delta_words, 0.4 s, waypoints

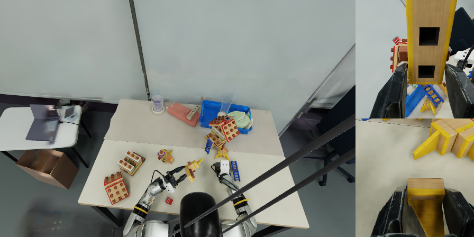R 277 993 489, -5 53 85, 100 -1 7, 31. L 59 801 368, 85 -33 41, 53 63 -58, 31. Camera 1016, 2 75 66, 100 -3 0

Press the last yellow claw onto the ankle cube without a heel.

R left 18 up 41 near 18 tipaway 2 ccw 7 tipleft 10 close 31 L right 0 tipaway 0 close 31
